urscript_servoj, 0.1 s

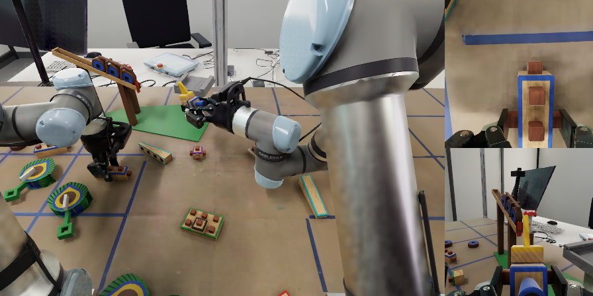R joints 104 -48 117 -242 -51 -6, 555 71 201, 60 79 -11, 80 -61 3, 53. L joints -80 -103 -129 -38 91 101, 453 321 19, 0 0 -100, -100 3 0, 54. Camera -67 -31 587, 74 2 -67, 2 -100 -1
servoj([1.8126, -0.8369, 2.0458, -4.2234, -0.8884, -0.1082]) # right
rq_move(99) # right
servoj([-1.4001, -1.7937, -2.2506, -0.6660, 1.5831, 1.7712]) # left
rq_move(98) # left

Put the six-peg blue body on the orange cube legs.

rq_move(214) # right
servoj([-1.3998, -1.7834, -2.2506, -0.6752, 1.5831, 1.7715]) # left
rq_move(214) # left
